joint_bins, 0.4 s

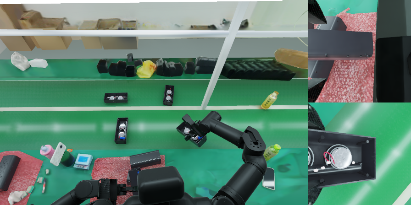R joints 87 -125 -76 -94 -90 59 -10, 527 -291 132, 31 5 -95, 59 -79 16, 92. L joints 47 74 17 -152 -52 -32 -52, 170 148 145, 14 -41 -90, 3 91 -41, 101. Camera -59 16 1244, 63 -4 -77, -7 -100 -1

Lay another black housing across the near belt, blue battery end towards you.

152 125 116 150 91 89 83 121 128 128 128 128 128 128 128 238
